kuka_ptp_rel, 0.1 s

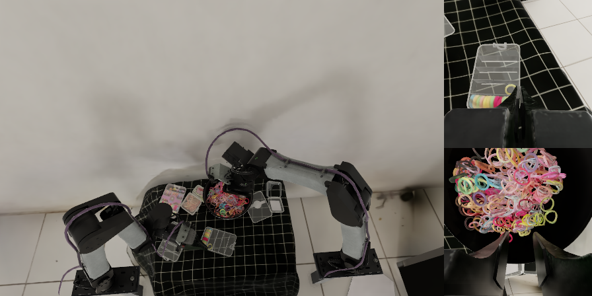R joints 50 114 88 -45 -10 -30, 258 -63 74, 6 36 -93, 99 -13 1, 34. L joints -53 108 17 65 55 21, 81 75 26, -34 -91 -25, -94 35 1, 1. Camera -137 14 993, 54 -2 -84, -7 -100 -2

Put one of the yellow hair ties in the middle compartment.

R: PTP_REL {A1 -0.04, A2 0.59, A3 0.27, A4 -0.13, A5 -0.07, A6 -0.02}
L: GRIP(0.0)
